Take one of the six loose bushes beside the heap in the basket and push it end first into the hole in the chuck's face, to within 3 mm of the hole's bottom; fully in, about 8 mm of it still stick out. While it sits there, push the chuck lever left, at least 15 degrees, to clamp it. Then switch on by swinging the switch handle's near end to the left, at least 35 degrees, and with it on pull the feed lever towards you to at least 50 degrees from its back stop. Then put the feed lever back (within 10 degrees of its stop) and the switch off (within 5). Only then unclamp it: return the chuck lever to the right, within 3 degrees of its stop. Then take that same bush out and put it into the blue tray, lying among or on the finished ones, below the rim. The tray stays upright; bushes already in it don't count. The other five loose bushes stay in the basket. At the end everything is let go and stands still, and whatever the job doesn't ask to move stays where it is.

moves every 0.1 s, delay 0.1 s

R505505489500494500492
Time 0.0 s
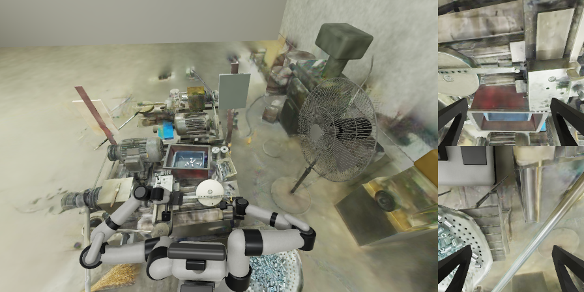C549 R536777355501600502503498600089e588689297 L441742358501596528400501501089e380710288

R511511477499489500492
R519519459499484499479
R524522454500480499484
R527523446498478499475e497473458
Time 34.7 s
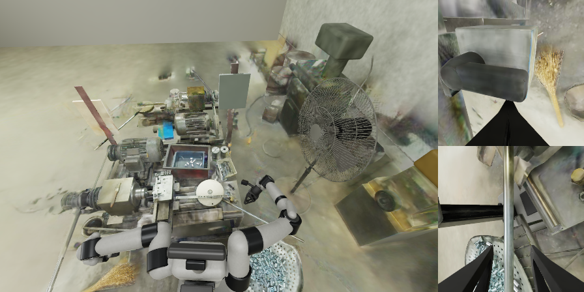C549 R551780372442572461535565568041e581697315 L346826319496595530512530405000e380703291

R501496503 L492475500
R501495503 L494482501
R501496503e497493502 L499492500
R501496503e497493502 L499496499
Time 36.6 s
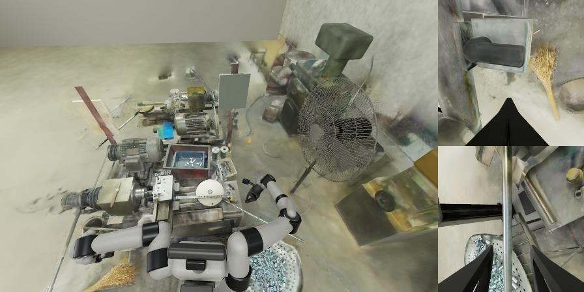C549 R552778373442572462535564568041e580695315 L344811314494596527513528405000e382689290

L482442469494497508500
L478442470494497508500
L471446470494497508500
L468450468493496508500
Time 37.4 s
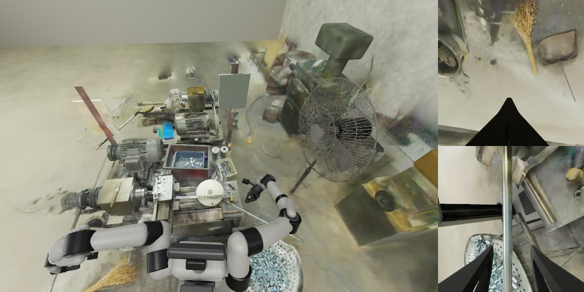C549 R552778373442572462535564568041e580695315 L319772290470595508519514403000e391667287

L453475480494497506500
L456486484496498504500
L463501491
L470511496
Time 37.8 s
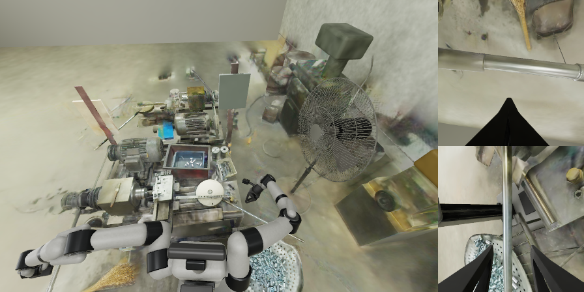C549 R552778373442572462535564568041e580695315 L299761284462592502521511403000e388673289

L477520497
L483526496
L497536498
L505541499
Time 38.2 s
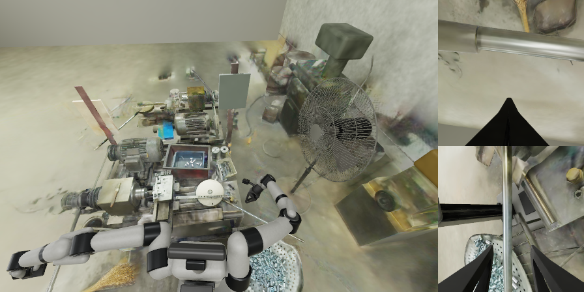C549 R552778373442572462535564568041e580695315 L291768283462593502521510403000e383686290

L510527500
L513514500
L512504501
L509498502
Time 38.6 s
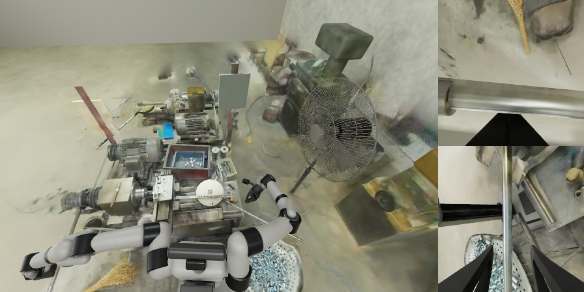C549 R552778373442572462535564568041e580695315 L296776283464593501522509403000e383687290

L511499502
L513500502
L519500504
L524500505
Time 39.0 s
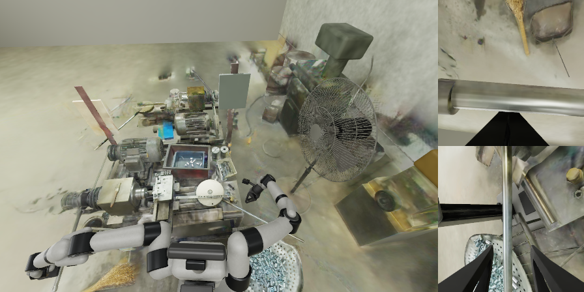C549 R552778373442572462535564568041e580695315 L301776284463593501522510403000e385679289

L530500505
L532500506
L533499506
L532499507e513478502
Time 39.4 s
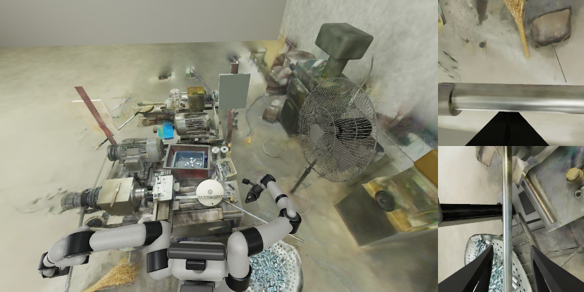C549 R552778373442572462535564568041e580695315 L314776286463593502522511403000e390669288

L531500507e512481503
L529500505
L521499506
L515500506
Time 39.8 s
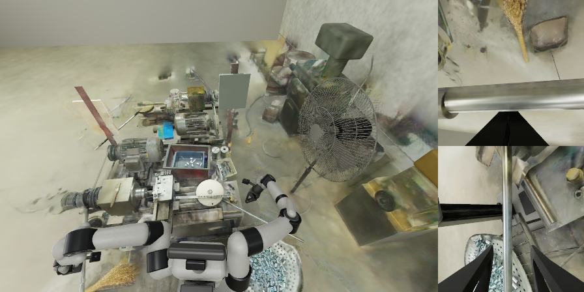C549 R552778373442572462535564568041e580695315 L327776289464593502521511403000e394662287

L511499504
L509499502
L505499500
hold
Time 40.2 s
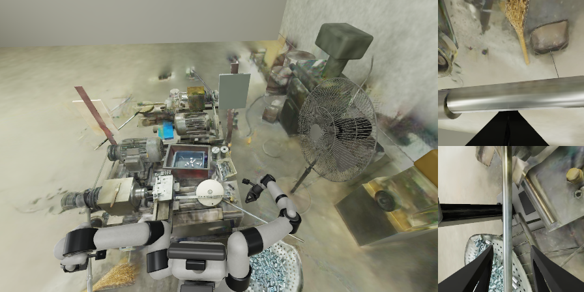C549 R552778373442572462535564568041e580695315 L331776290464593503521511403000e396660287

L500500498
hold
L499500498
hold
hold
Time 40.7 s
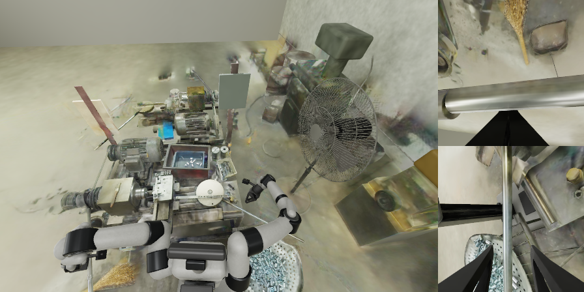C549 R552778373442572462535564568041e580695315 L331776290464593502521510403000e396659287

L495490499
L491480498
L498466505500501500514
L508458511500502500507
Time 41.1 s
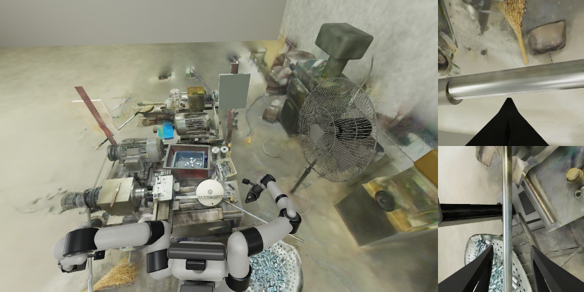C549 R552778373442572462535564568041e580695315 L330770288464593500522509403002e400655286

L530470529500506499510
L543484541499508499505
L550491544499508498513
L549490541499508499510
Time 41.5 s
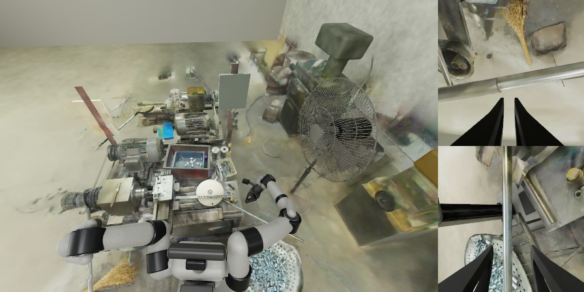C549 R552778373442572462535564568041e580695315 L347762302468595502513507401016e410645284

L544486538498506500510
L544486537498505499506
L537488531498503499505e511492476
L531490526498502499500e503497472
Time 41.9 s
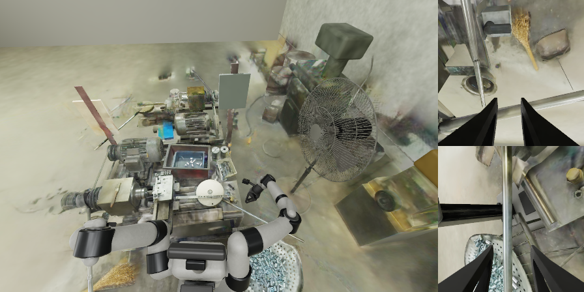C549 R552778373442572462535564568041e580695315 L366757316469595501505502400026e417640281

L525491524
L525494522500502498500
L523495518498501498500e476520453
L522493522
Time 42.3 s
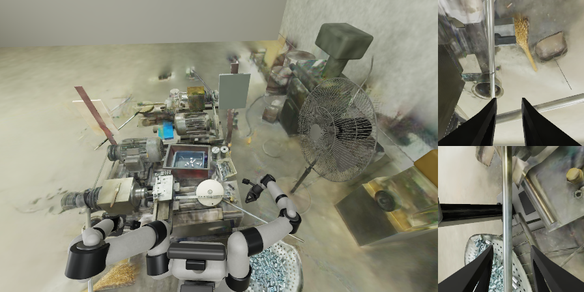C549 R552778373442572462535564568041e580695315 L374754321469595496505498400026e415642269

L528492528501502497500
L529490529500503498500
L533490533499503498500
L537489538498502497500
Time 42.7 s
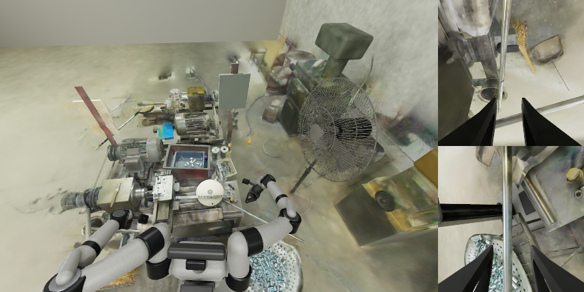C549 R552778373442572462535564568041e580695315 L385752329471596493505494400026e403653260

L535488547497502497500
L532488551496502496500
L523494550495501496500
L515499547493499495500
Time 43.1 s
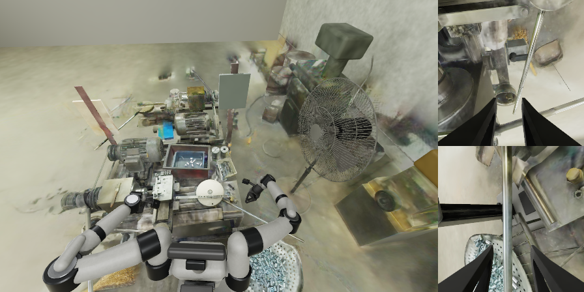C549 R552778373442572462535564568041e580695315 L396745349472596489503490401026e392663272

L509501542494499495500
L506501538495499496500
L503501534495499497500
L502501536496499497500
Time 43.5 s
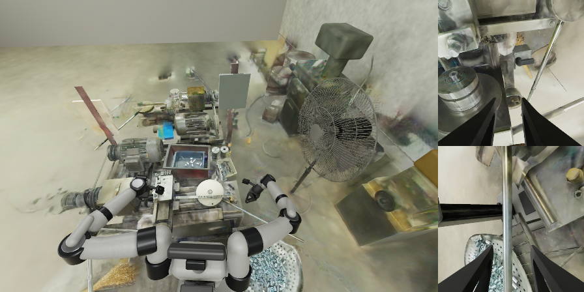C549 R552778373442572462535564568041e580695315 L398744364477595480506481402026e387672289

L501503536496499497500
L502504538496499497500
L503499541500499499500
L505497543504499499500
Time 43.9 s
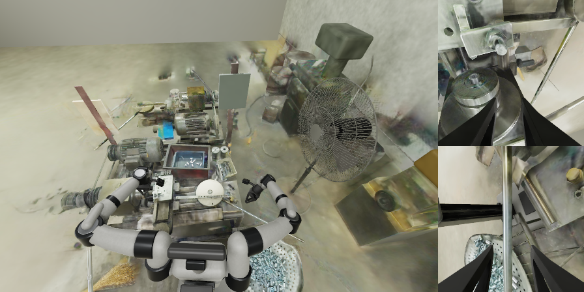C549 R552778373442572462535564568041e580695315 L395747377480594473511475404026e389678302

L504507526
L500511515499499499500
L501508506e506500510
L502503503e505496505
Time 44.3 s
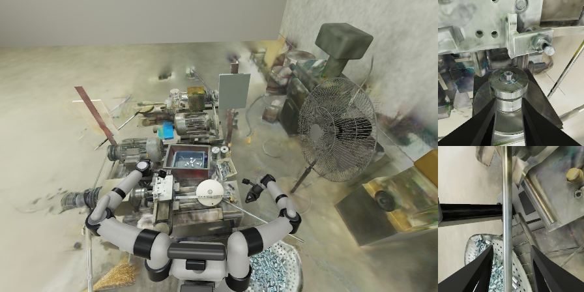C549 R552778373442572462535564568041e580695315 L395749384481594473513475404026e392680309

L504499504
L504496507
L503499505
L503500504
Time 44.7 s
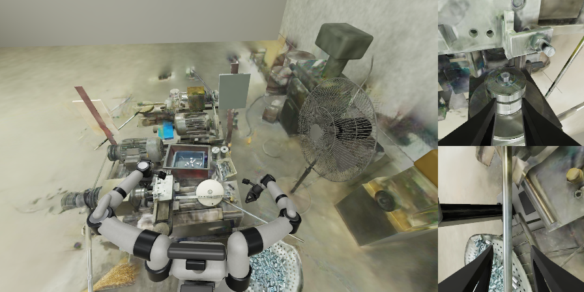C549 R552778373442572462535564568041e580695315 L396750384481594472512474404026e393679310

L502500503
L501500502
hold
hold
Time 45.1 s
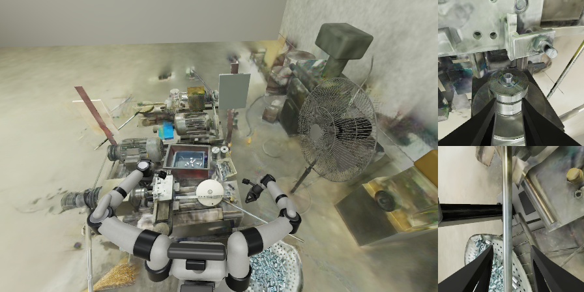C549 R552778373442572462535564568041e580695315 L396750384481594473512475404026e393679311

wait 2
L498511497500501504500
L495523495499502507500
L494532492498502509500
L495537490497502510500
L497530491498502506500e505503507
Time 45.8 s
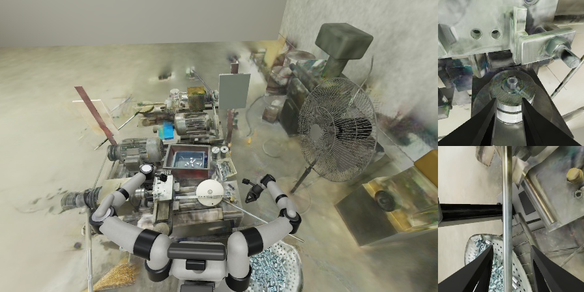C549 R552778373442572462535564568041e580695315 L393759383470592473513476404026e393681312

L499522494e505500505
L495508498500500502500
L494499502501500503500
L497499500
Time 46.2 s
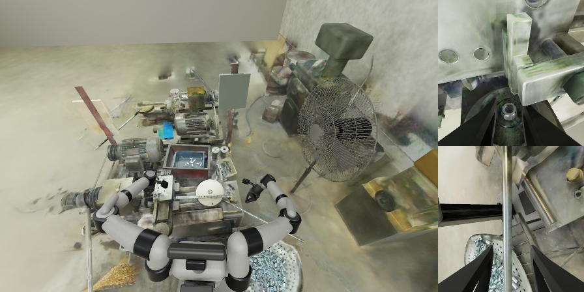C549 R552778373442572462535564568041e580695315 L393766380468591472512475404026e394682313

L498499500
L498499500500500501473
L498499500500500501473
L497499500500500501487
